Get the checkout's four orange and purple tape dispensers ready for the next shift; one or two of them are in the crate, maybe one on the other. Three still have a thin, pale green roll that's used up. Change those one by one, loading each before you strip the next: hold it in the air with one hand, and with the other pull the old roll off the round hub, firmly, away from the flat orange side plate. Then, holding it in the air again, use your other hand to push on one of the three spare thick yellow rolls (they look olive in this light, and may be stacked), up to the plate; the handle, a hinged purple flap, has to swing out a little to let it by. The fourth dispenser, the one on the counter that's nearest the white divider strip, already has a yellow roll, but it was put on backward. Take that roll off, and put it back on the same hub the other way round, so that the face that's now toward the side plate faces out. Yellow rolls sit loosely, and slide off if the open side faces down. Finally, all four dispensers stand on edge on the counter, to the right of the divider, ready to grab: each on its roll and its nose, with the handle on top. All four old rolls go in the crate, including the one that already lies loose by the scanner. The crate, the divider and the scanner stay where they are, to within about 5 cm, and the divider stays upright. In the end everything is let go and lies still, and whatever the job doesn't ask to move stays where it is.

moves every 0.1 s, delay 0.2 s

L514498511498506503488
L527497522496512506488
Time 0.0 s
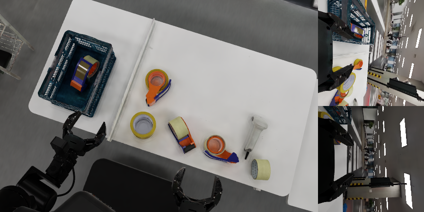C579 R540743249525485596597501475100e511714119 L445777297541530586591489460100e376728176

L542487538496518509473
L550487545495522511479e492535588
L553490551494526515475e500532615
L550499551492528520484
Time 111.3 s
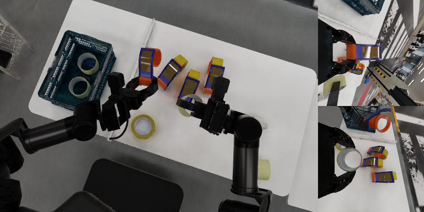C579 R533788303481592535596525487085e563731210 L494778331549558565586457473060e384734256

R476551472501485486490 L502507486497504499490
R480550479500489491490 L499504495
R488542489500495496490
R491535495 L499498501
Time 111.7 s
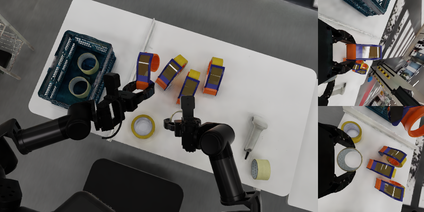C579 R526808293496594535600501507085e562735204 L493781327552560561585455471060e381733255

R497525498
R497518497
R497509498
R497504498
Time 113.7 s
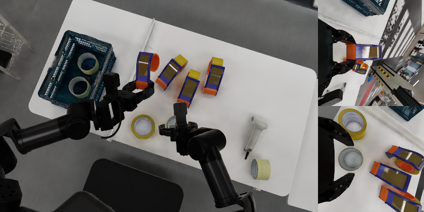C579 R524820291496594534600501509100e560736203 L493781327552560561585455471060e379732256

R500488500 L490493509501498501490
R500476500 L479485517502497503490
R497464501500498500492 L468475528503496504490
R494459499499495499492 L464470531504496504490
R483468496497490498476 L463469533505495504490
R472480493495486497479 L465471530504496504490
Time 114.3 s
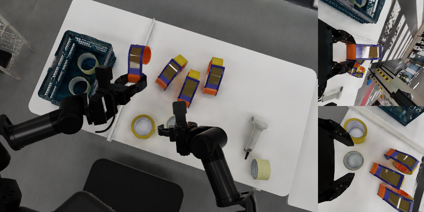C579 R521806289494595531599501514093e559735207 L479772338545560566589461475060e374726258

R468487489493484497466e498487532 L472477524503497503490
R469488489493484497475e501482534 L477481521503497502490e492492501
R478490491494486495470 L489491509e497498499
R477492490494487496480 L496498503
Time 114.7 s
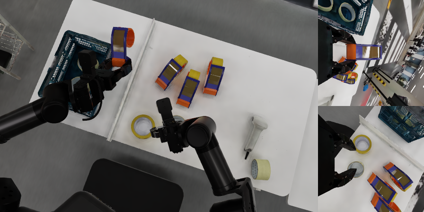C579 R508800285492598520594501535058e557732216 L469763347540559570591466477060e369721260

R487496495497492498488e499489517 L500502498
R498499500499498499495e505492507 L500502499
R505500501
R502501500
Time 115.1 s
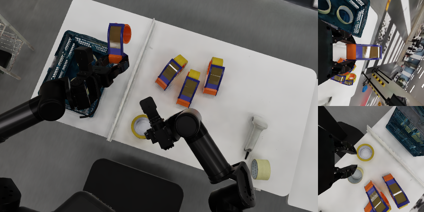C579 R503798283492598516590500544042e556728223 L469762347539559571591466477060e369721260

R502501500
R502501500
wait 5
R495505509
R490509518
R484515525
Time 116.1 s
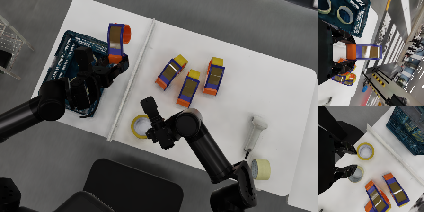C579 R503800284493599516590499543042e555727225 L468763347539559571591466478060e369721260

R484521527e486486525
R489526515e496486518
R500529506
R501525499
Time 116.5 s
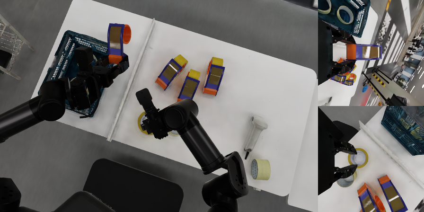C579 R497808294492598516590500543042e551726231 L468763347539559571591466478060e369721260

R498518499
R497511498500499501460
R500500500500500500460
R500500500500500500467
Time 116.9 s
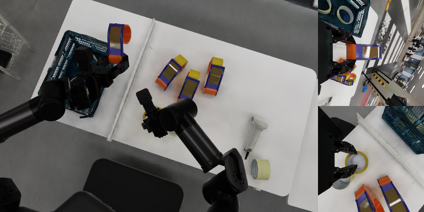C579 R498812294492598516590500544024e551724232 L468763347539559571591466478060e369721260

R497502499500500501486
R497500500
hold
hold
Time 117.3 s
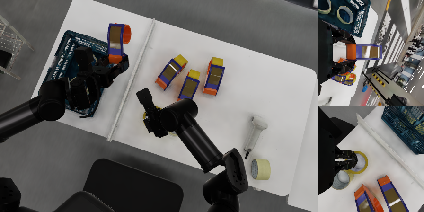C579 R498812294492598516590500544000e551724232 L468763347539559571591466478060e369721260

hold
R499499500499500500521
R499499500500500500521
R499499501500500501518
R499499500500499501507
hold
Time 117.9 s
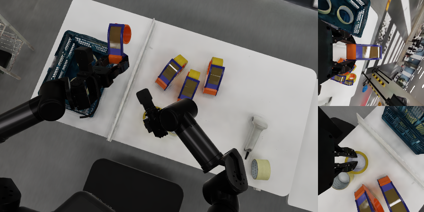C579 R498812294491598516590501544019e551724232 L468763347539559571591466478060e369721260

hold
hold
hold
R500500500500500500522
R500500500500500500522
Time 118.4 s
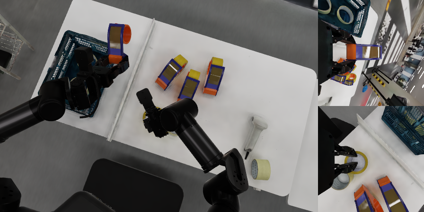C579 R498812294491598516590501544020e551724232 L468763347539559571591466478060e369721260

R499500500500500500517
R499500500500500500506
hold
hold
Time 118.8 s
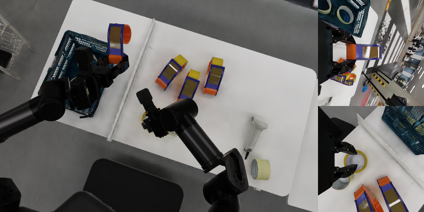C579 R498812294491598516590501544041e551724232 L468763347539559571591466478060e369721260

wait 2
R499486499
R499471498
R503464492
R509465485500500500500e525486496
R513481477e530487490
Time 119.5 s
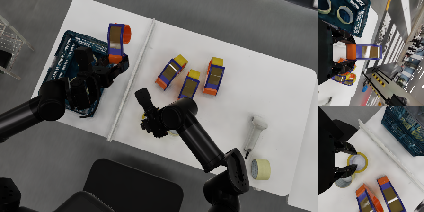C579 R498801290491598515590502544041e555723230 L468763347539559571591466478060e369721260

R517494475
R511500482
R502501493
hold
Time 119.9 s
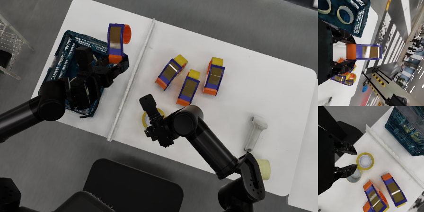C579 R503798283491598515590501544041e561721228 L468763347539559571591466478060e369721260

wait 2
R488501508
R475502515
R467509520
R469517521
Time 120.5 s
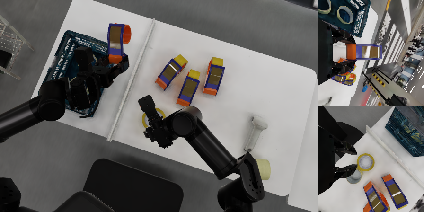C579 R497798286491598515590502544041e558721229 L468763347539559571591466478060e369721260

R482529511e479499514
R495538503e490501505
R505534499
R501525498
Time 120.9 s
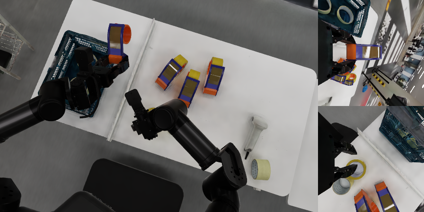C579 R489809291491598516590501544041e549722235 L468763347539559571591466478060e369721260

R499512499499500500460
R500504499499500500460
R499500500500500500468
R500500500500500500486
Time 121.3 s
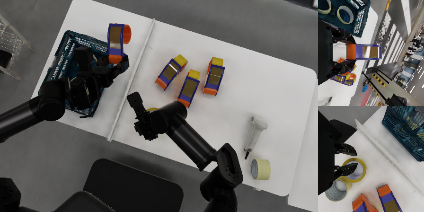C579 R489815291491599515590501544015e548723235 L468763347539559571591466478060e369721260

R500500500500500500486
R500500500500500500486
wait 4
R500486500 L490500492501501498490
R500473500 L479501485502501495490
R503456505505494501490 L471502482503501495490
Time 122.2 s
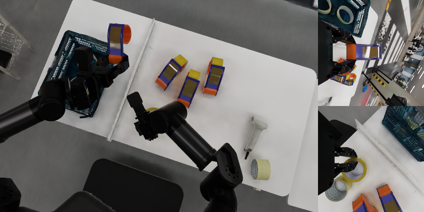C579 R489812290492599514590501544014e550722235 L466763345542557571590464476060e364718257

R508447507509488501490 L472501480503502494490
R513444509516479502490 L471501479503502494490
R516445510521471502490 L471502479503501495490
R519445508523468502490e557458479 L473503477503502494490
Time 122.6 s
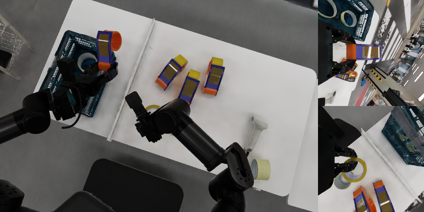C579 R493793292485595526577495563014e562714231 L455763338548550572586457473060e353710249

R517444507523468502490e558449472 L474503476504503492490
R518447505523467501490 L480505472505503490490
R516449503522467500490 L488507468506504488490
R516452501521467498490 L500510465507506486490
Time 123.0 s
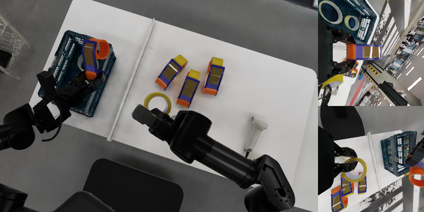C579 R499774295467584543547475585014e579700222 L447763330556539573579449467060e346703243

R515453502521467497490 L506511468508505485490
R514456502519468494490 L515510471507505485490
R514459504518469491490 L519509474507505487490
R510460507518470488490 L523506479507505487490e519541474
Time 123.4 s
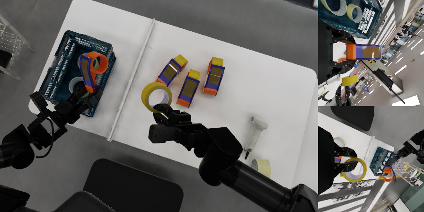C579 R504753295447572544496446584014e591685206 L451765315570514570560436452060e348711234

R508462508518470485490e501491501 L525507481507504488490e524541475
R503465508517471481490e498492511 L525506485507503489490
R499467509517473480490 L526505485507504489490
R492470508517474477490 L528505485507505488490
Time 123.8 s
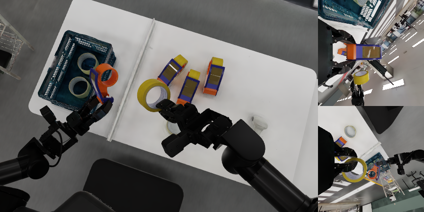C579 R506740297446576537449436557014e592679207 L462767307575493565545432442060e358727225

R492473508517476475490 L528505485507504489490
R488474506516477474490 L528505485507504489490
R489476506516478473490 L528505485507504489490
R487476506516478472490 L528506486506504489490
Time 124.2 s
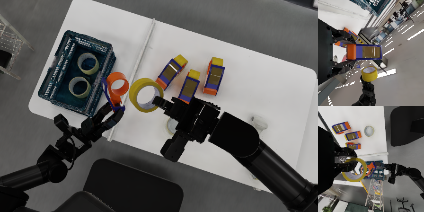C579 R503732298461584538417450525014e588673215 L473768300577476559530432433060e370738221

R487477505516478472490 L528506485506504489490
R488480504514480477490e481483525 L527505486506504490490
R490483503511483481490e483487520 L526505488506504491490
R494489503506492490490 L514504495504502495490e527508497
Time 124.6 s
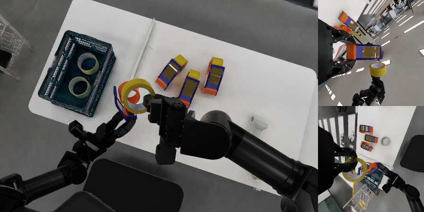C579 R499724300482587546402485489014e582665226 L484769293575458551514435426060e385746219

R497493503503498497490 L504503500e510503497
R501497502 L497502503
R500498501
R500498501
